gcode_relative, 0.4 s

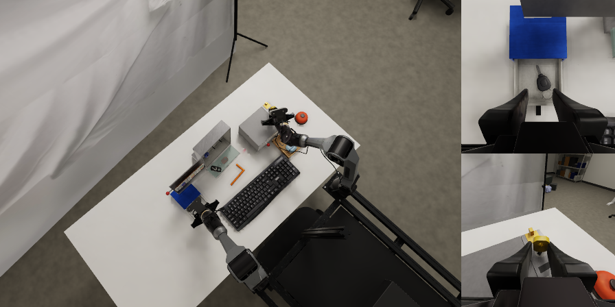R 494 -315 125, 77 -42 -47, -47 -88 2, 25. L 374 281 56, 37 2 -93, 3 -100 -1, 42. Camera 189 252 1434, 21 -19 -96, -68 -73 -1

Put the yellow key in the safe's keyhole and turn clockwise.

T1 G91 G1 X1.2 Y2.1 Z-0.5 A-0.2 B-0.2 C-6.0 S14.6
T2 G91 G1 X0.0 Y0.0 Z0.0 A0.0 B0.0 C0.0 S43.3
